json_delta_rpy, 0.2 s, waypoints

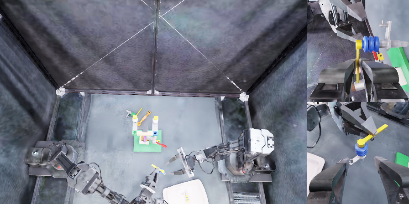R -49 -90 106, -35 89 -29, 88 42 24, 41. L -59 -30 125, 84 -54 -7, 11 29 -95, 4. Camera -214 17 1256, 43 -1 -90, 2 -100 3

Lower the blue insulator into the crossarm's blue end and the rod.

{"right": {"position": {"x": -2.1, "y": 6.0, "z": -2.0}, "rotation": {"roll": -0.6, "pitch": 0.0, "yaw": -2.5}, "grip": 0.71}, "left": {"position": {"x": 0.3, "y": 0.3, "z": -0.4}, "rotation": {"roll": 0.0, "pitch": 0.3, "yaw": 0.2}, "grip": 0.00}}
